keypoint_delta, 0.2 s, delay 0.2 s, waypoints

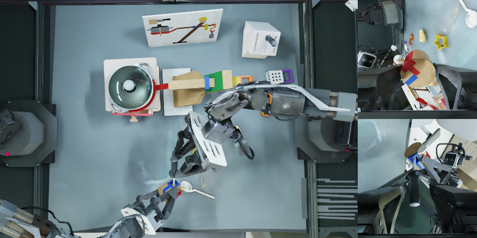R 4 599 -79, -53 51 -68, 21 -70 -68, 35. L -14 658 -147, 72 52 46, -51 84 -15, 44. Camera 848, 1 100 5, 100 -1 0

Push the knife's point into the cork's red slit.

R521480530497503503499497497 L501498500521466506475542494
